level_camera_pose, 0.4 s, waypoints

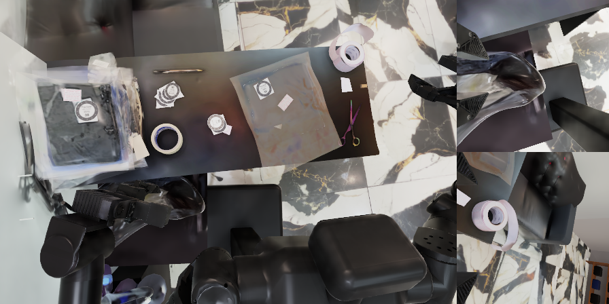R 593 663 295, -42 58 70, 86 0 51, 103. L -149 816 -80, 26 96 -6, -24 1 -97, 44. Camera 866, 9 99 8, 100 -9 0
R648666324458558570586500551103 L463704230526596494476501403044

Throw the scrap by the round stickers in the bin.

L466698233525597493474500403047
